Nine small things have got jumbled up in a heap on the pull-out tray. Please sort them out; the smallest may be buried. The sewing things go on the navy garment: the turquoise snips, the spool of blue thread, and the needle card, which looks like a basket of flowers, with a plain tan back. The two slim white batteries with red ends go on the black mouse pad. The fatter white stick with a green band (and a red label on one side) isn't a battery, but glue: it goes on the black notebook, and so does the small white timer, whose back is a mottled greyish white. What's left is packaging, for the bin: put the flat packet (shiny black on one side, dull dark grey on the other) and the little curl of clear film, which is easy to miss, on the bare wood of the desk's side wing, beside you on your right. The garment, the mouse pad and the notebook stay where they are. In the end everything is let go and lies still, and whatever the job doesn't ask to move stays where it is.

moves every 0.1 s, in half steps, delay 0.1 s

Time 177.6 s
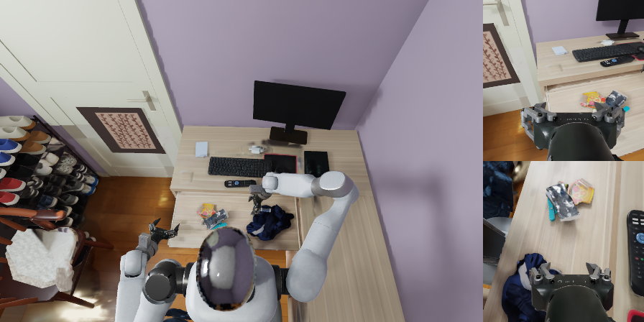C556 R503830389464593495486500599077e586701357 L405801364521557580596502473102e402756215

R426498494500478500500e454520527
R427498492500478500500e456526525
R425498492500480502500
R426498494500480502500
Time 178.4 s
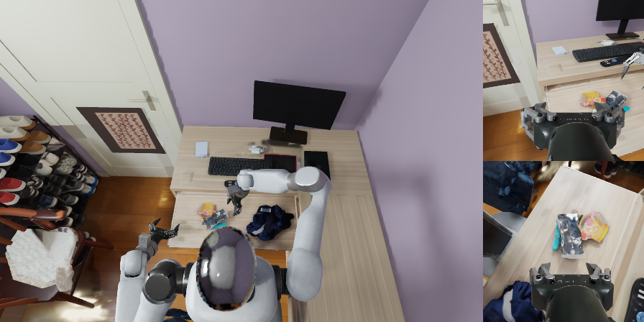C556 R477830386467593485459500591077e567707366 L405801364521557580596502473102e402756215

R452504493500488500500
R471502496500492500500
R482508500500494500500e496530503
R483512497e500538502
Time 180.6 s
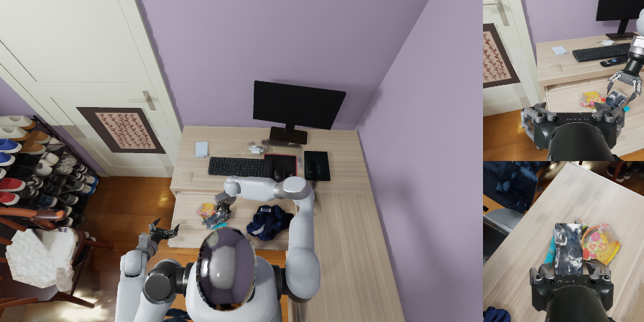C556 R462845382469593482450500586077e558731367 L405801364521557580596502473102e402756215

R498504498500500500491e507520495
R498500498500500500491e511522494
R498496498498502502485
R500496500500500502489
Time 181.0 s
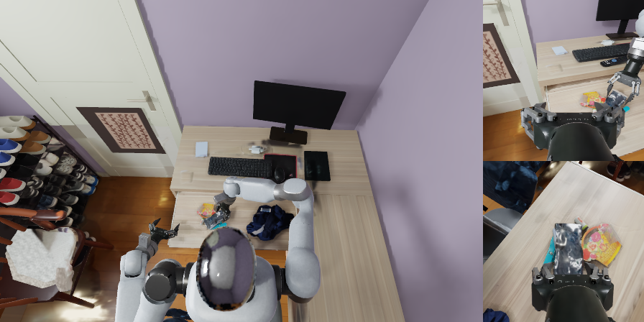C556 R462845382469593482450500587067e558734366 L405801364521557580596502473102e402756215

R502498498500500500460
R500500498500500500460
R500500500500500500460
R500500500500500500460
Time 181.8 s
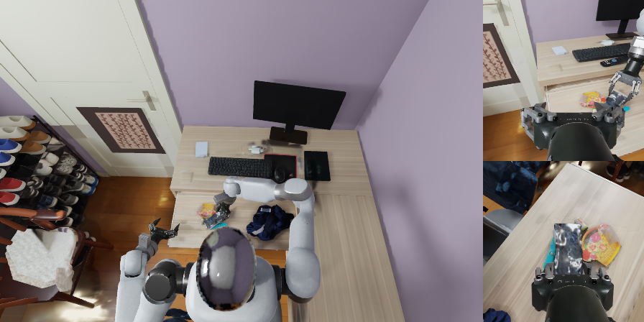C556 R462844382469593482450500587061e559733366 L405801364521557580596502473102e402756215

R500430502e524482499
R496454501
R496484501
hold
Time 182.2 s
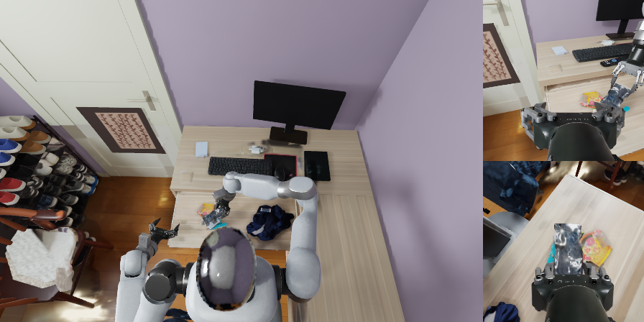C556 R462834382468593482450500587061e564730366 L405801364521557580596502473102e402756215

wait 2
R522484500500508500490
R543466502500518500490
R556458505500526500490
R555458501500528502490
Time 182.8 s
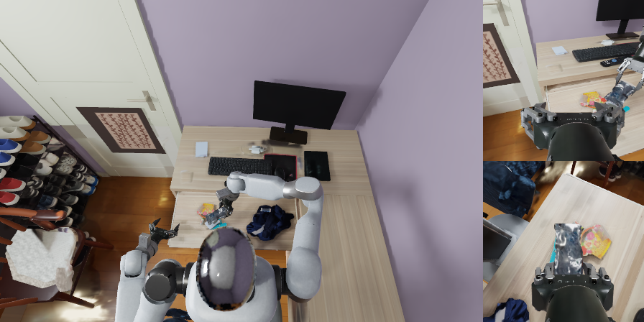C556 R469829383467593486461500592061e572728363 L405801364521557580596502473102e402756215

R561464498500528502490
R563468500500528502490
R564474502500528500490e569472466
R565478500500528500490e565468465
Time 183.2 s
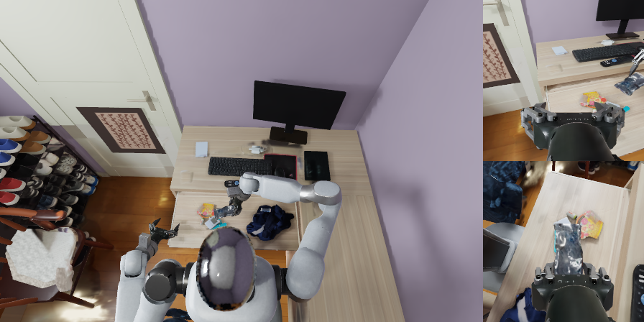C556 R481823383464593493481500598061e587725356 L405801364521557580596502473102e402756215

R572484502502526500490
R571490500500528500490
R571496500500528500490e548444466
R576498504502528498490
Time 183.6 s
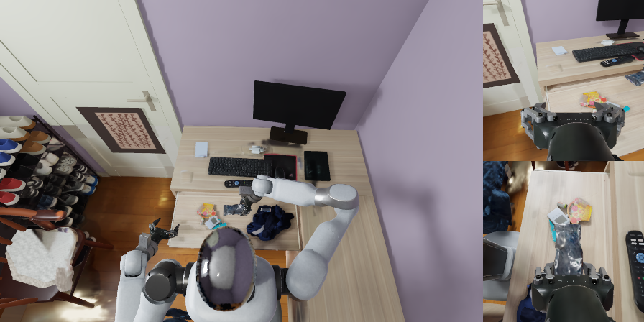C556 R493821384463593500500500600061e598719350 L405801364521557580596502473102e402756215

R576498502500528498490
R571496500500528500490
R572498502500528500490
R573498500500528500490e540470454
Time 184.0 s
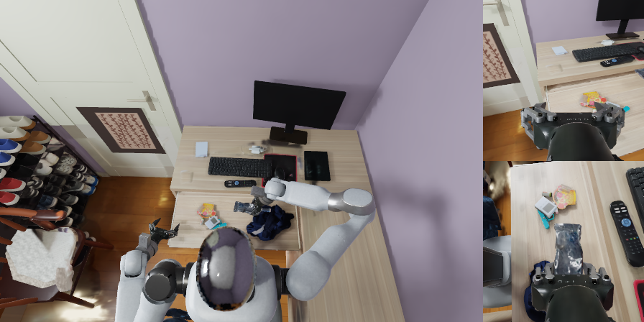C556 R508821384464593507520500598061e607712341 L405801364521557580596502473102e402756215

R574498502500530500490e538472452
R572496502500528498490
R572498502500528500490
R570496503500530500490
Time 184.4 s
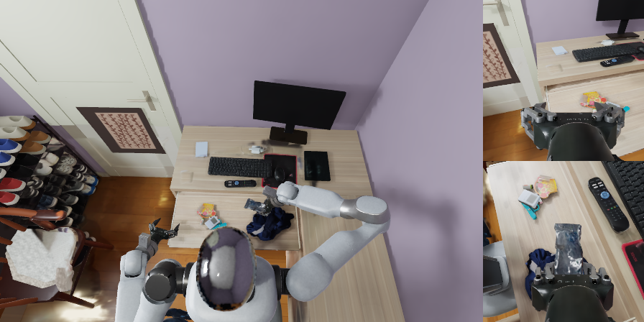C556 R523821385467593515540500591061e615708331 L405801364521557580596502473102e402756215

R571498500500530500490e529482448
R570496503502528500490
R572498502500530500490
R571498500500530500490
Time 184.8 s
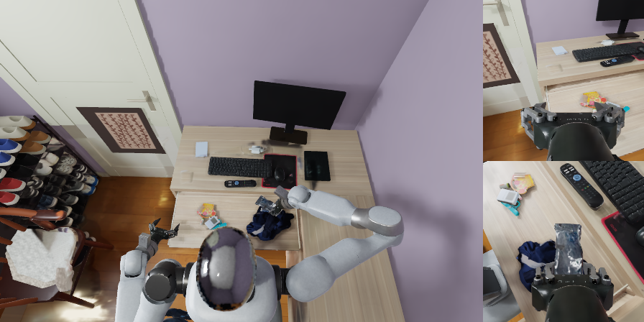C556 R538820385471593521559500581061e622707320 L405801364521557580596502473102e402756215

R572498502500530500490
R572498502500528500490e517490452
R572496504502528500490
R572496504502530500490
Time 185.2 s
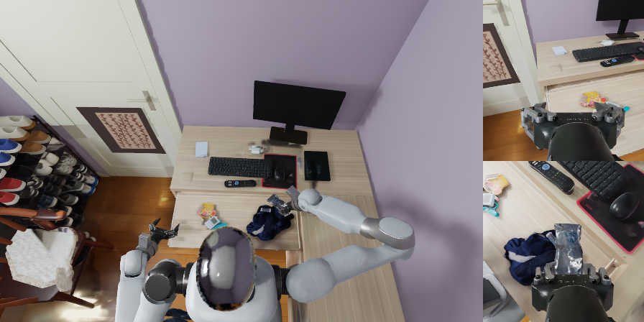C556 R554820386477593528576500565061e626707308 L405801364521557580596502473102e402756215

R569498501500530500490
R570498503500530500490e510494459
R572496504500530500490
R577496507500530500490
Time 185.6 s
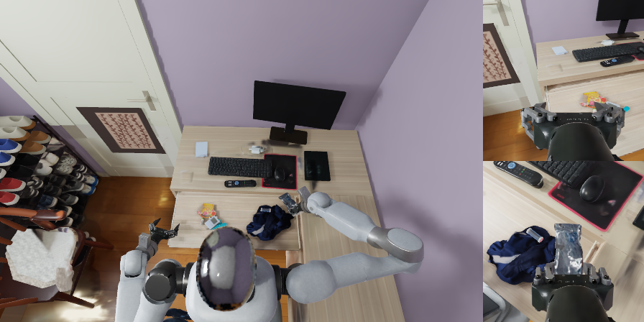C556 R566820386482593531587500549061e629707300 L405801364521557580596502473102e402756215

R576498506500530500490
R576498506502530498490
R574502504502530500490
R572504504500530500490
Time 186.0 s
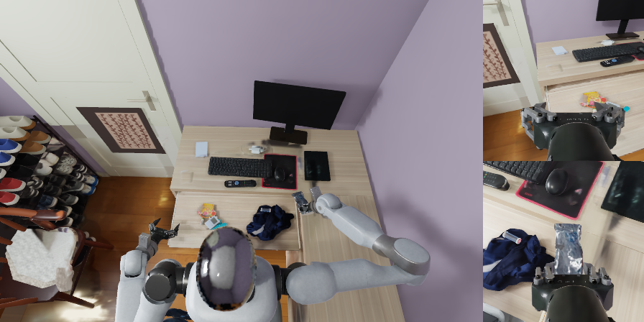C556 R583820387490593535596500527061e630709291 L405801364521557580596502473102e402756215

R545504503500518500490
R536510505502514500490
R540516505500518500490
R543522500498520500490e499492504
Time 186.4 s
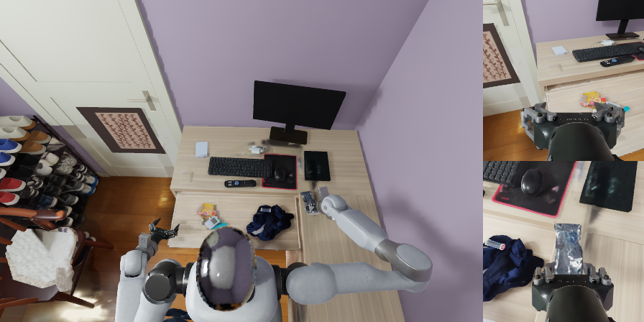C556 R592822387495593536599500513061e631710288 L405801364521557580596502473102e402756215

R527514501500510500490e499488506
R515514501
R509518504502502498490
R509520502
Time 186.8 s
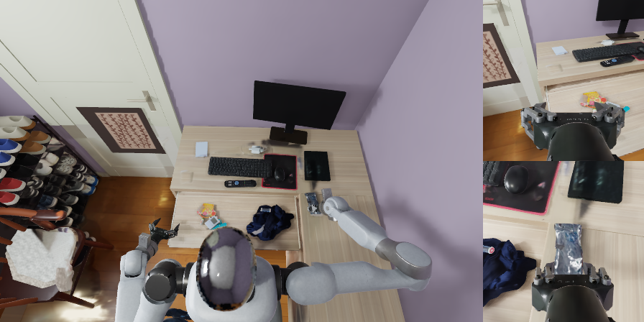C556 R595825387496593536600500509061e630709289 L405801364521557580596502473102e402756215

R506518499
R506516499
R506516501e496482521
R506516501e495480525
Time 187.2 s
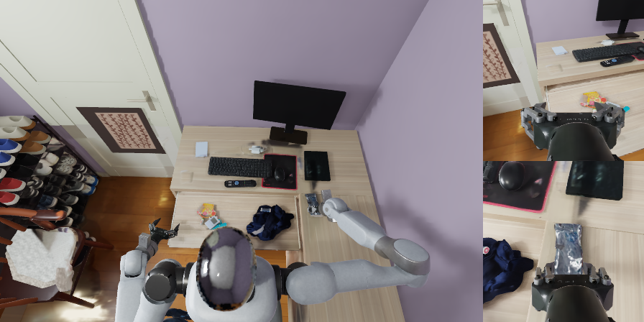C556 R596828387497593536600500508061e630708292 L405801364521557580596502473102e402756215

R508512500500502500490
R504506501500502500516
R504504499500502500516
R504504497498500498513
